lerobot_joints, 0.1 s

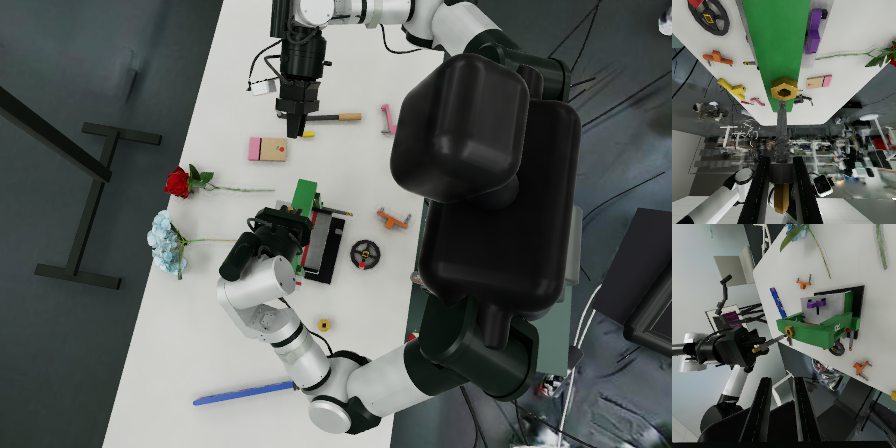R joints -45 -59 12 -96 -114 80 -52, 364 -138 382, -5 83 -55, -19 -55 -81, 21. L joints -49 38 -14 -112 81 87 -52, 338 29 348, -1 -71 -71, 100 -3 1, 22. Camera 198 234 1250, 5 -22 -97, -98 -22 0
{"right_j1.pos": -45.4, "right_j2.pos": -59.3, "right_j3.pos": 11.7, "right_j4.pos": -95.9, "right_j5.pos": -113.6, "right_j6.pos": 80.0, "right_j7.pos": -51.7, "right_grip.pos": 24, "left_j1.pos": -48.6, "left_j2.pos": 38.4, "left_j3.pos": -13.7, "left_j4.pos": -111.9, "left_j5.pos": 80.5, "left_j6.pos": 87.1, "left_j7.pos": -51.6, "left_grip.pos": 25}

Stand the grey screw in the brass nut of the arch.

{"right_j1.pos": -48.9, "right_j2.pos": -59.6, "right_j3.pos": 11.7, "right_j4.pos": -95.3, "right_j5.pos": -111.2, "right_j6.pos": 81.9, "right_j7.pos": -59.0, "right_grip.pos": 24, "left_j1.pos": -48.5, "left_j2.pos": 38.7, "left_j3.pos": -13.4, "left_j4.pos": -111.6, "left_j5.pos": 80.8, "left_j6.pos": 87.2, "left_j7.pos": -51.8, "left_grip.pos": 0}
